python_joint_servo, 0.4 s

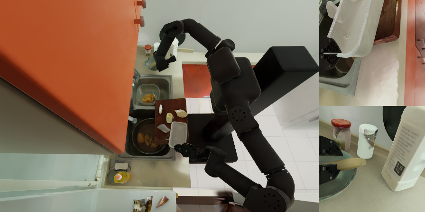R joints 69 -141 -19 -93 49 -44 66, 383 -541 87, 14 -83 -55, -39 46 -80, 16. L joints -63 107 -110 -145 -85 -7 -21, 255 263 80, 50 -32 -80, 8 94 -32, 2. Camera 370 481 1120, 1 -46 -89, -100 -1 0
right.servo_j([1.210, -2.464, -0.338, -1.628, 0.853, -0.776, 1.160])
right.gripper.move(0.016)
left.servo_j([-1.105, 1.869, -1.924, -2.525, -1.490, -0.117, -0.363])
left.gripper.move(0.002)

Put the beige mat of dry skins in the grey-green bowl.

right.servo_j([1.203, -2.462, -0.341, -1.632, 0.854, -0.779, 1.153])
right.gripper.move(0.022)
left.gripper.move(0.000)
